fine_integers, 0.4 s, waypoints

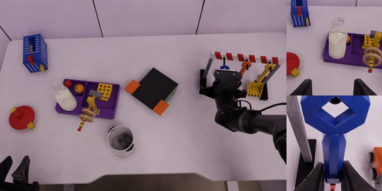R 409 -237 100, 82 -12 -55, -14 -99 0, 14. L 112 314 274, 87 0 -49, 0 -100 0, 35. Camera -6 7 850, 44 2 -90, -1 -100 -3
40873,-23670,10036,27048,-1957,14509,1375,11238,31430,27419,-27054,-17,-15873,3508

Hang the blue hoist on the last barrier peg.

42579,-23908,10088,27024,-2071,14749,0,11267,31355,27328,-27006,-130,-15944,3552
